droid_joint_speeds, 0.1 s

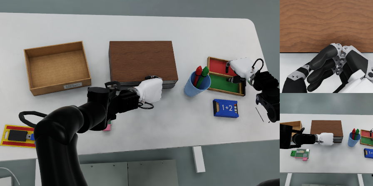R joints 64 -26 -18 32 -77 -4 6, 554 -340 15, 8 38 -92, 100 0 9, 25, tips -45 122 184, -48 169 203, -49 123 148, -68 130 138, -87 137 128. L joints -80 8 32 -61 128 23 3, 461 23 45, 26 1 -97, 7 -100 0, 39, tips 36 108 189, 38 182 200, 43 125 148, 65 130 140, 85 134 133. Camera 136 203 911, 34 -17 -92, -4 -99 17

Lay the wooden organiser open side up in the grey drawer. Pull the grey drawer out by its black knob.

[0.00, 0.00, 0.00, 0.00, 0.00, 0.01, 0.00, 0.77, 0.000, 0.000, 0.000, 0.000, 0.000, 0.000, 0.000, 0.000, 0.000, 0.000, 0.000, 0.000, 0.000, 0.000, 0.000, -0.01, 0.00, 0.00, -0.02, 0.00, -0.01, 0.01, 0.60, 0.000, 0.000, 0.000, 0.000, 0.000, 0.000, 0.000, 0.000, 0.000, 0.000, 0.000, 0.000, 0.000, 0.000, 0.000]
